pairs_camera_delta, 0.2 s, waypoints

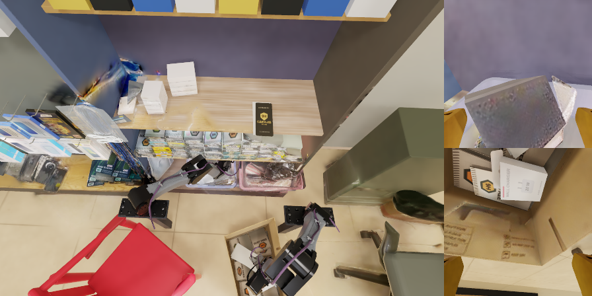R 214 614 999, 20 70 68, 87 -45 21, 93. L -56 -22 1362, -46 -77 45, 88 -30 38, 93. Camera 1464, 0 -46 -89

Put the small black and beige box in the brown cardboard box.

R: position x=+0 y=+0 z=+0 grip=+1 | L: position x=-1 y=+3 z=-5 rotation rx=+2.4 ry=+2.2 rz=-4.6 grip=+1
